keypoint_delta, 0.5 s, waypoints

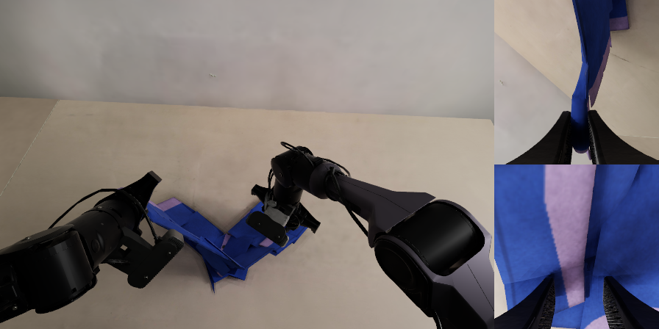R 81 667 310, 1 100 -1, -81 1 59, 35. L -185 450 238, -2 74 68, -69 48 -54, 11. Camera 708, 0 81 58, 100 0 0

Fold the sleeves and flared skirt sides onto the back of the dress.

R502520501503500492497501498 L500500500508495506492506494
